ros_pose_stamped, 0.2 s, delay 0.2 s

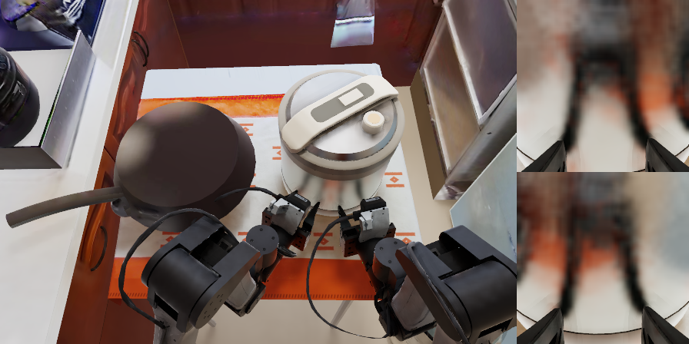R 342 -117 72, 94 25 -23, 25 -97 0, 51. L 356 -17 79, 83 -53 -16, -54 -84 -1, 50. Camera -1 19 852, 49 7 -87, 2 -100 -7
right_pose: {position: {x: 0.3415, y: -0.1174, z: 0.0721}, orientation: {x: -0.778, y: -0.100, z: -0.616, w: 0.079}}
right_gripper: {position: 0.0508}
left_pose: {position: {x: 0.3562, y: -0.0169, z: 0.0787}, orientation: {x: 0.729, y: -0.218, z: 0.623, w: 0.179}}
left_gripper: {position: 0.0497}

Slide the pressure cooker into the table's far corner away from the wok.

right_pose: {position: {x: 0.3699, y: -0.1171, z: 0.1045}, orientation: {x: -0.736, y: -0.099, z: -0.663, w: 0.092}}
right_gripper: {position: 0.0497}
left_pose: {position: {x: 0.3812, y: -0.0288, z: 0.1117}, orientation: {x: 0.693, y: -0.202, z: 0.664, w: 0.195}}
left_gripper: {position: 0.0502}
